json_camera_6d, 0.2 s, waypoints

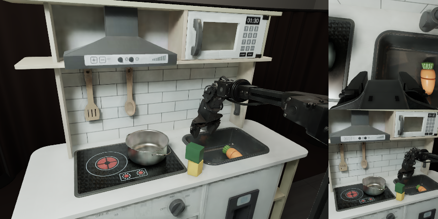R 111 63 616, -17 73 66, 89 -18 42, 48. Camera 356, 3 -93 -38
{"arm": {"position": [0.111, 0.063, 0.616], "rotation": [-0.425, -0.663, 0.616, 0.889, -0.177, 0.423], "gripper": 0.048}}

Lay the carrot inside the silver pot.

{"arm": {"position": [0.172, 0.082, 0.640], "rotation": [-0.399, -0.675, 0.620, 0.897, -0.147, 0.417], "gripper": 0.049}}
